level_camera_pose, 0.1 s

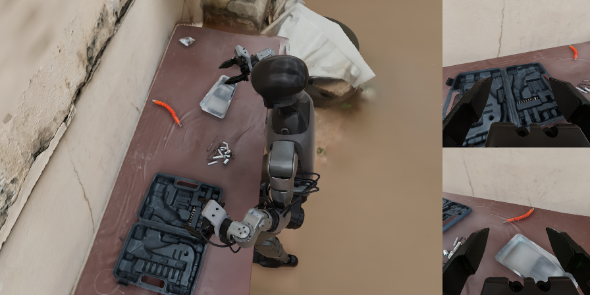R 19 934 965, -93 29 -22, -21 7 98, 82. L -72 940 412, -82 29 50, 52 -3 85, 82. Camera 1119, 1 83 56, 100 -1 0
R505733491407529478479507598082 L482735353418529550552497585082

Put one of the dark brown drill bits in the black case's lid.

L482736355420530552554497584082
